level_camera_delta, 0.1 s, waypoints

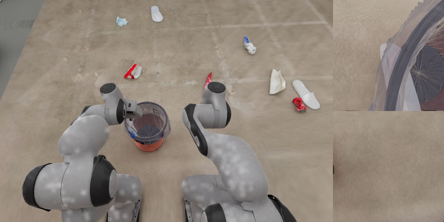R 197 866 464, 0 100 0, 100 0 -1, 78. L -218 932 513, 10 100 1, 100 -10 -1, 46. Camera 1188, 1 85 52, 100 -1 0

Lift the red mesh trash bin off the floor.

L502513500499500500501
